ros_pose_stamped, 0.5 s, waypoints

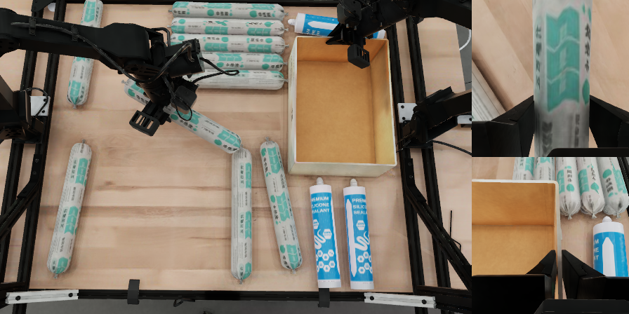R 201 -244 102, 2 63 -78, 100 -3 1, 3. L 31 112 80, -11 -16 -98, -88 48 2, 40. Camera -295 -23 915, 25 -1 -97, 1 -100 1
right_pose: {position: {x: 0.2014, y: -0.2436, z: 0.1018}, orientation: {x: -0.675, y: -0.658, z: -0.241, w: 0.229}}
right_gripper: {position: 0.0033}
left_pose: {position: {x: 0.0308, y: 0.1120, z: 0.0796}, orientation: {x: 0.509, y: -0.855, z: 0.042, w: 0.088}}
left_gripper: {position: 0.0402}

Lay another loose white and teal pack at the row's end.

right_gripper: {position: 0.0000}
left_pose: {position: {x: 0.0759, y: 0.1597, z: 0.0729}, orientation: {x: 0.704, y: -0.701, z: 0.075, w: 0.085}}
left_gripper: {position: 0.0000}
